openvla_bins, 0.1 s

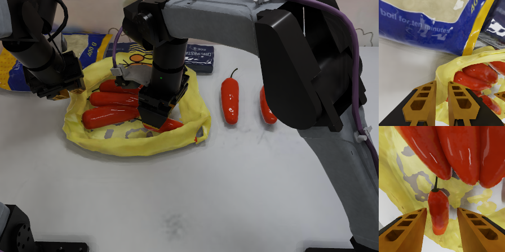R -60 -21 655, -17 69 70, 36 -62 70, 48. L -248 -74 655, 6 33 94, 94 -35 6, 14. Camera 570, -1 -54 -84

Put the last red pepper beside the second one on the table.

128 128 128 127 128 128 130 128 128 128 128 128 128 25
